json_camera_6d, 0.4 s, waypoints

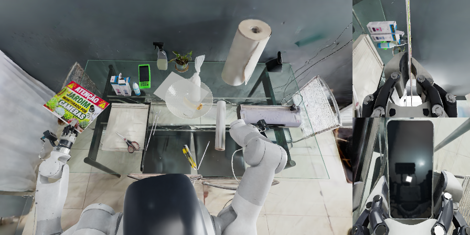R 481 126 1116, 60 23 76, 26 85 -46, 81. L -518 19 907, 12 -88 46, 1 -46 -89, 2. Camera 1069, 0 -45 -90
{"right": {"position": [0.481, 0.126, 1.116], "rotation": [0.754, -0.482, -0.447, 0.264, 0.845, -0.465], "gripper": 0.081}, "left": {"position": [-0.518, 0.019, 0.907], "rotation": [-0.993, -0.112, 0.048, 0.009, -0.460, -0.888], "gripper": 0.002}}

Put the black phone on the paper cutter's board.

{"right": {"position": [0.479, 0.123, 1.112], "rotation": [0.753, -0.482, -0.447, 0.265, 0.845, -0.464], "gripper": 0.040}, "left": {"position": [-0.518, 0.019, 0.907], "rotation": [-0.993, -0.111, 0.048, 0.008, -0.459, -0.888], "gripper": 0.000}}
